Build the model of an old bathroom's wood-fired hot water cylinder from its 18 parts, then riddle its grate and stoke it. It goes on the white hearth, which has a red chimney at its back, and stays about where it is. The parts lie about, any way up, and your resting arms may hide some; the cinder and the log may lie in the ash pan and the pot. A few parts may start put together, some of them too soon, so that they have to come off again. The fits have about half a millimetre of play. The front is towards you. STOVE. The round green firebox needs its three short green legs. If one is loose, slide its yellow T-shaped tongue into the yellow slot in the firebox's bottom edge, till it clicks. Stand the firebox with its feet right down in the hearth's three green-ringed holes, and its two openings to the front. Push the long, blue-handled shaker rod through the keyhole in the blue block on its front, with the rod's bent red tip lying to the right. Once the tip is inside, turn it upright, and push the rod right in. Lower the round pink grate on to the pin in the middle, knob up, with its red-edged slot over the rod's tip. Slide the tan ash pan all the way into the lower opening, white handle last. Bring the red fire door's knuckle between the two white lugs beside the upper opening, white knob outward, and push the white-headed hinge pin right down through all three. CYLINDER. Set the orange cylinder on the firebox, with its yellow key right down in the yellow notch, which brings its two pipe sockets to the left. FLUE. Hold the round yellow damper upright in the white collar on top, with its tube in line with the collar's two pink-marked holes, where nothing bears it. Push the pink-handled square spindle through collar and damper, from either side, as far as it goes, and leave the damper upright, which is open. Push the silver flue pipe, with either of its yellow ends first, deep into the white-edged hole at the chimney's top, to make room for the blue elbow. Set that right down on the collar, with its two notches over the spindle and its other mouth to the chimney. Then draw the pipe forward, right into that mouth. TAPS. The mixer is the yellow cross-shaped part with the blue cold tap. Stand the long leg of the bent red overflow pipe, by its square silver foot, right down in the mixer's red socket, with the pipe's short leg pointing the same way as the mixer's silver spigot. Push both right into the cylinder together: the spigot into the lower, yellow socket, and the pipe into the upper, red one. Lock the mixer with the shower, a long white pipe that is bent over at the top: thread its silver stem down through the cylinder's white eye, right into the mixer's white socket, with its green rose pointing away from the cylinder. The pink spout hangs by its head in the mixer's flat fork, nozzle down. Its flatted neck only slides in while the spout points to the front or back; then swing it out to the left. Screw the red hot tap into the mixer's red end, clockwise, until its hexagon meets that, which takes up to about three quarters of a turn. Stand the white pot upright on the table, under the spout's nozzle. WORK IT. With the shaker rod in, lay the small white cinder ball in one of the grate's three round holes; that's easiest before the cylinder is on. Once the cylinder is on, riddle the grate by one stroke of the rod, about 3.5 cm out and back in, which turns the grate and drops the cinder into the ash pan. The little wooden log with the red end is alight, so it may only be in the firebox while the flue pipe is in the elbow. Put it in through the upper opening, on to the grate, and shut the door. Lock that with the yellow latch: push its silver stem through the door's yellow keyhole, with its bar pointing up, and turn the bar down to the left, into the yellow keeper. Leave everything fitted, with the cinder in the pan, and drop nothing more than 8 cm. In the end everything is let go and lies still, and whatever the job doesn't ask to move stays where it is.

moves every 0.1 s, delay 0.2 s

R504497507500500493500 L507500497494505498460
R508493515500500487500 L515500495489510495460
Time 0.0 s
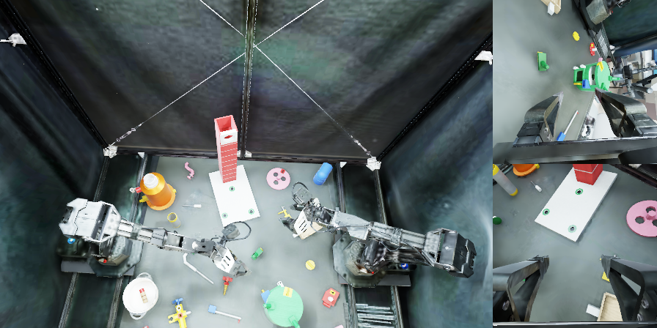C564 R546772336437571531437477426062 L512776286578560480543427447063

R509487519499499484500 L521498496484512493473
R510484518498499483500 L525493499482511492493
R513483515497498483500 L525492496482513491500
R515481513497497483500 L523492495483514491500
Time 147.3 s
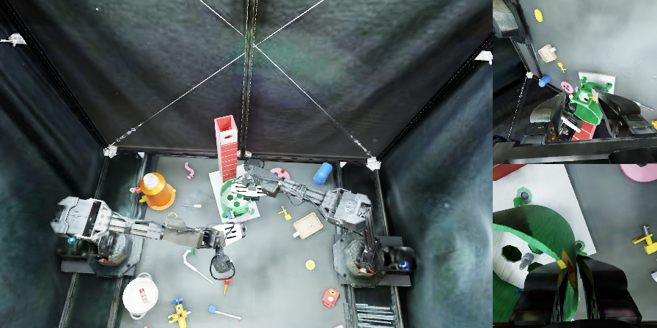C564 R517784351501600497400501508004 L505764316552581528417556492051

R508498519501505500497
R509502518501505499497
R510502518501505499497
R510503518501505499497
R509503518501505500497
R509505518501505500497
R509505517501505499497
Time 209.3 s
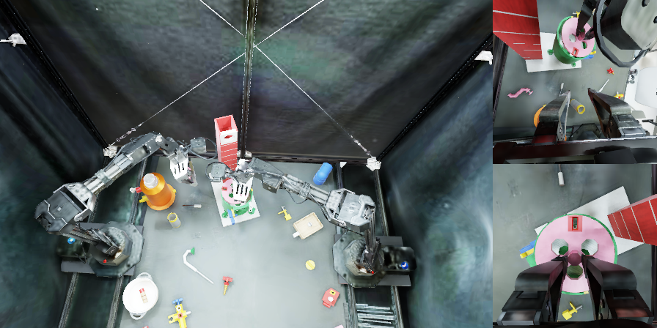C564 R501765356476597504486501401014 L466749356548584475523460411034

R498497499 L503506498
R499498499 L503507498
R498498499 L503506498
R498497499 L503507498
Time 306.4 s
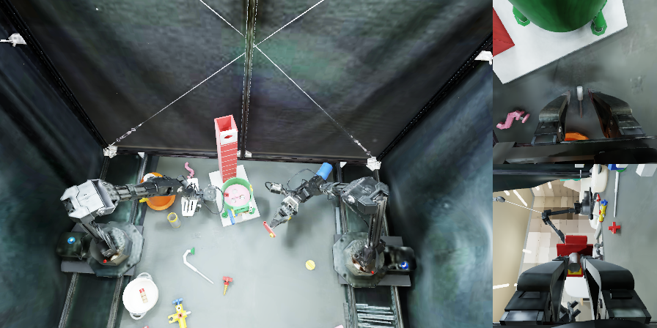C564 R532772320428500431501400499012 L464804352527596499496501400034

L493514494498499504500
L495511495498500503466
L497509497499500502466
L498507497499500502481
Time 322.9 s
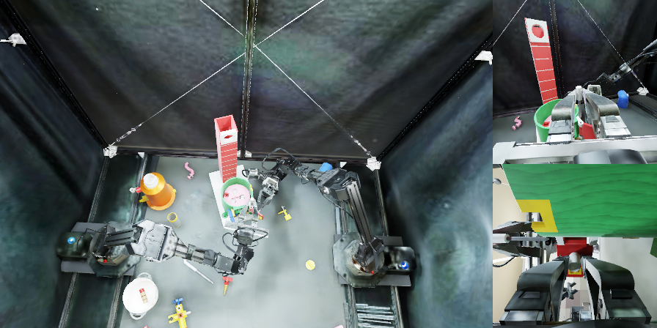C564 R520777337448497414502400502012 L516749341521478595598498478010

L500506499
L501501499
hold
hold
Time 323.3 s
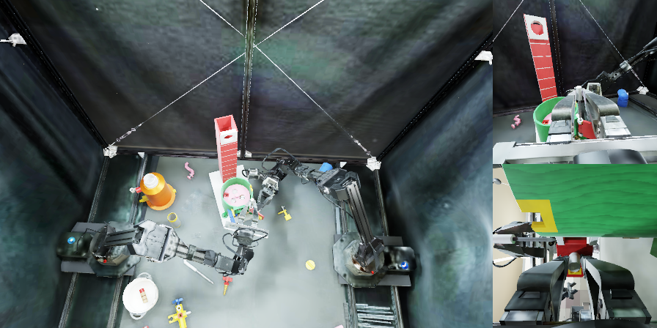C564 R520777337448497414502400502012 L516751341521479595597498478010

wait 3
L499504499
L499507500
L499508499
L499509499
L499510498
L498511497501500502491
L499512497
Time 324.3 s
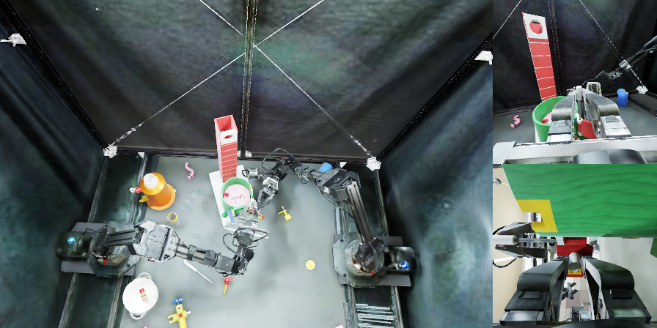C564 R520777337448497414502400502012 L516752341522479595597498477010

L499513499
L499512498
L499513499
L499514498
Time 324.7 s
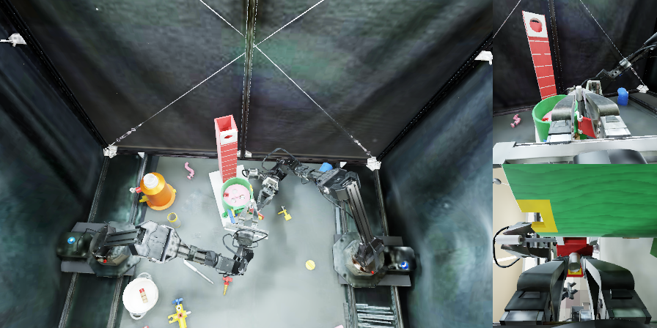C564 R520777337448497414502400502012 L516753340522478595597499478010

L499513499
L499508500
L499505501500500500491
L499505500
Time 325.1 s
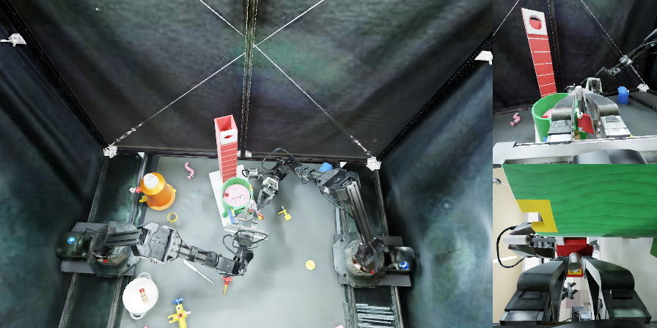C564 R520777337448497414502400502012 L516755340521478595597499478010

L500504500
L500504500
L499504500
L500505500
L500504500
L500504500
L499504500
L499504500
L500504500
L500504499
L499504500
L500504500
L499509500500500500508
L498513501
L499516500
L499515500
L498514500
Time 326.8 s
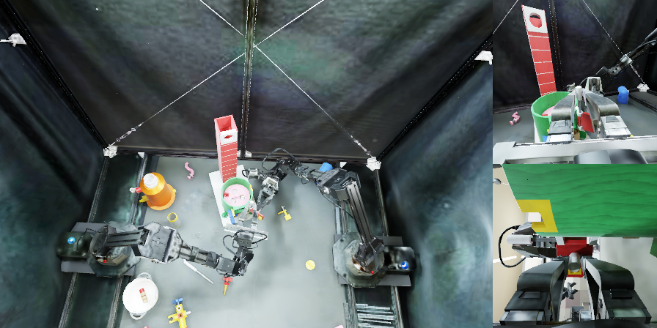C564 R520777337448497414502400502012 L516757340521478595597498478011

L499514500
L498513500
L498514500
L498513500
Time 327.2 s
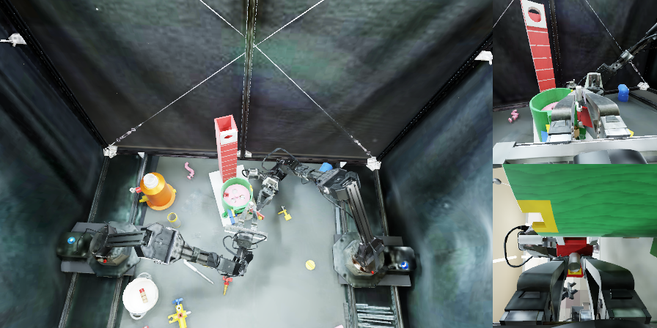C564 R520777337448497414502400502012 L516760340521478595597498478011

L498514500
L500512500
L501512499
L500509500
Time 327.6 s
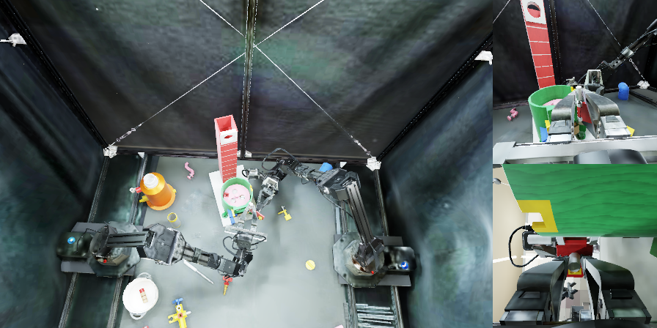C564 R520777337448497414502400502012 L516763340521478595597498478011

L500503500
L500502500
hold
hold
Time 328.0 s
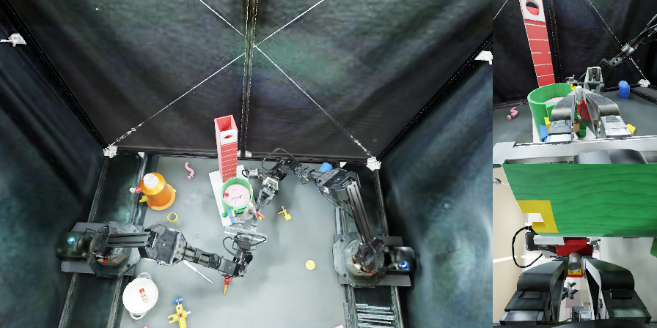C564 R520777337448497414502400502012 L516765340522478595597499478011

hold
hold
L500502500
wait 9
R500500500500500500518 L499501499500500500514
R500501500500500500518 L500501499500500500512
R500500500500500500513 L499500499500500500507
hold
L500498499
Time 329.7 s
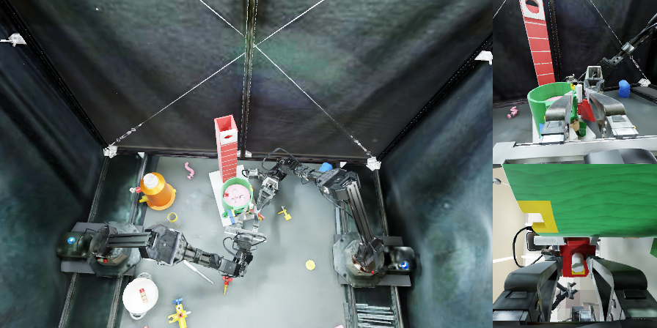C564 R520777337448497414502400502027 L516765341521478595598499478022

L500498500
L500498499
R507501511 L499501488
R512501523 L498504477
R517499528505500501500 L490498467499498499539
R519497529510500502500 L483491461498495498539
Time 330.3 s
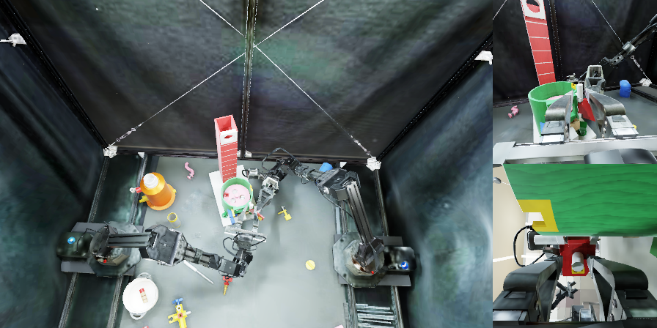C564 R521777338449497414502400502028 L516766340520478595598499479022

R513496519509500502500 L486489472498496498525
R511495509511499502500 L478484484498494499506
R509495501514498502500 L467480496497491498500
R510496498516498501500 L459480499496489499500
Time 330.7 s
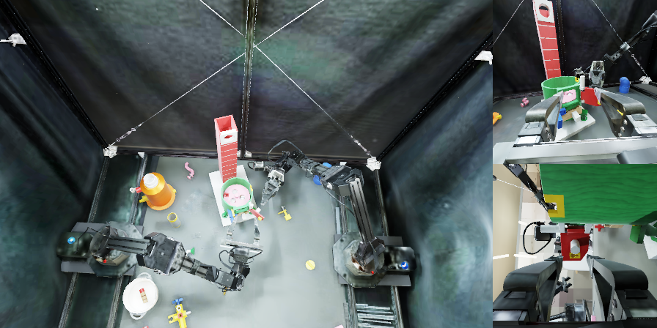C564 R527777345449503414502400495028 L511767330516480597599498483061

R511496495516499501500 L457482501497490499500
R511496492516499501500 L457484504497491499500
R510496490516499501500 L457485507497492499500
R507496493511499501500 L470488505498495500500
